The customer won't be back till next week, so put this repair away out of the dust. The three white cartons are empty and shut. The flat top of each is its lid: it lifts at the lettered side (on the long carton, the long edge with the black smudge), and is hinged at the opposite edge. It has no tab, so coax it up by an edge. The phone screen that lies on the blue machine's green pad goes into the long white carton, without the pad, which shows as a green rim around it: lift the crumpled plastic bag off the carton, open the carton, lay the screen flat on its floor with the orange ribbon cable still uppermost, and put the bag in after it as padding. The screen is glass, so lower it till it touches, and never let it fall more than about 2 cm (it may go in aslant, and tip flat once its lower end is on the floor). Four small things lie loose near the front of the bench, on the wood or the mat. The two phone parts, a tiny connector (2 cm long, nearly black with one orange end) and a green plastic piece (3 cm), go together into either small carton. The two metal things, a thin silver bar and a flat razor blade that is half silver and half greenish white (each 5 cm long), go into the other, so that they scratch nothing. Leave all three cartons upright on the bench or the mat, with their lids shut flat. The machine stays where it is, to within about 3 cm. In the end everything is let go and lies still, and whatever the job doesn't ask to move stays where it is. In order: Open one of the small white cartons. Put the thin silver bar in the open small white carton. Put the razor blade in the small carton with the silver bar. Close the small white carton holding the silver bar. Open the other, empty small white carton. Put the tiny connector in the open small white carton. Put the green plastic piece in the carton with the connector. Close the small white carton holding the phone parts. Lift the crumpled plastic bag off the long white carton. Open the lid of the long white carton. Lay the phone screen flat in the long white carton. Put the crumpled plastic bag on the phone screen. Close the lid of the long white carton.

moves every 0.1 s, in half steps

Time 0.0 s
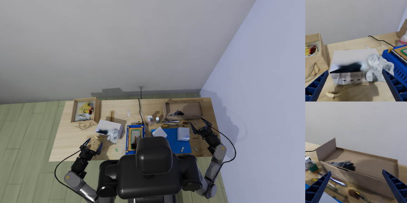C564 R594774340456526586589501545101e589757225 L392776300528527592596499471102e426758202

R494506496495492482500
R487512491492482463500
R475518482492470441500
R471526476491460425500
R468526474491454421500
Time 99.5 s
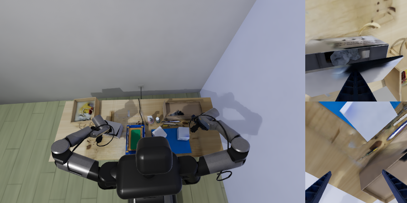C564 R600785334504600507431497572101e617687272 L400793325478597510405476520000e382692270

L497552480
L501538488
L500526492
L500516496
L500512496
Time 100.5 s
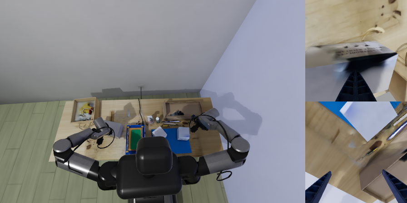C564 R600785334504600507431497572101e617687272 L400798323478597510405477521000e382694270

hold
L498482502500496500514
L494464504498492500508
L487470509496486500519
L479482513494478500514
L479492511494476500526
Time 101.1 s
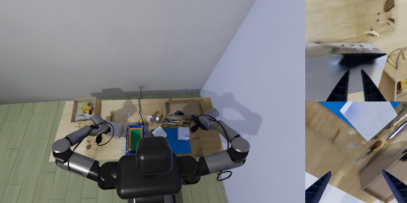C564 R600785334504600507431497572101e617687272 L396793324478597503403478509026e383693271

L479494511494476500518
L479498509494476500527
L477498509496476498519
L476496505496476498527
L472496502496474498518
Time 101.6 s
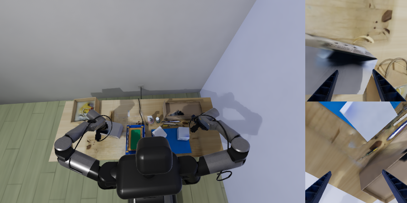C564 R600785334504600507431497572101e617687272 L390792325479598493403479488069e384693273

L466494498498470494527
L460490494502468492519
L447480479515464487519
L442472466527462482510
L450474463525472486505
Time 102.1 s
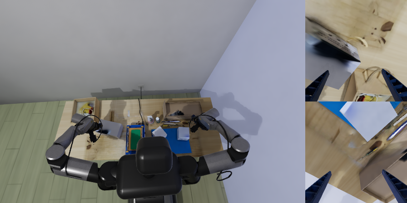C564 R600785334504600507431497572101e617687272 L379787321493600501409494458100e380689262

L470480472521484491500
L489492485510494495500
L495500492
hold
hold
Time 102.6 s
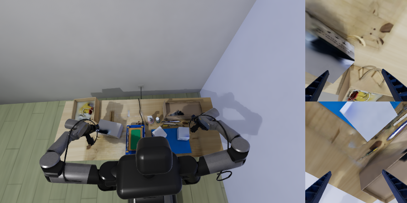C564 R600785334504600507431497572101e617687272 L376785318496600507411499454100e379686253

hold
hold
hold
hold
hold
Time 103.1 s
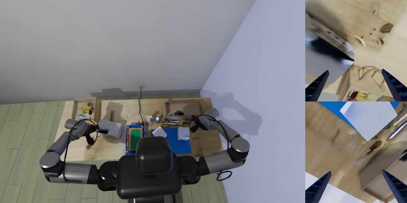C564 R600785334504600507431497572101e617687272 L376785318496600507411499454100e379686253

hold
hold
hold
hold
hold
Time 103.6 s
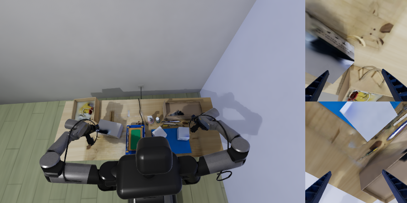C564 R600785334504600507431497572101e617687272 L376785318496600507411500454100e379686253

done
